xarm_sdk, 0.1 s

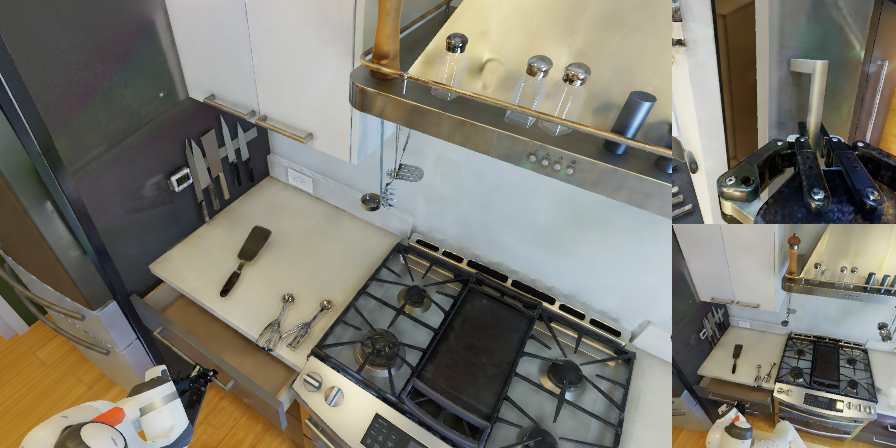R 260 450 -84, 80 0 -60, -60 -1 -80, 14. Camera -29 -202 1164, 59 40 -70, 57 -82 0
arm.set_servo_cartesian([259.8, 449.7, -83.9, -126.9, -0.6, -89.7])
arm.set_gripper_position(137)

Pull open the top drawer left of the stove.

arm.set_servo_cartesian([205.2, 449.5, -84.8, -127.9, -0.1, -89.8])
arm.set_gripper_position(1)
